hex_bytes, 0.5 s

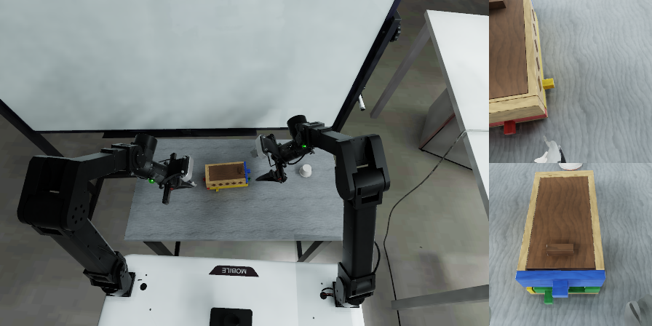R 53 781 451, -81 57 -12, -12 4 99, 86. L -157 781 382, 74 68 -1, 0 -1 -100, 0. Camera 817, 1 86 51, 100 -1 0

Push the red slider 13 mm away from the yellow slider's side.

82D81AA3F7CE8267DC0008018008057F98017FAFFF
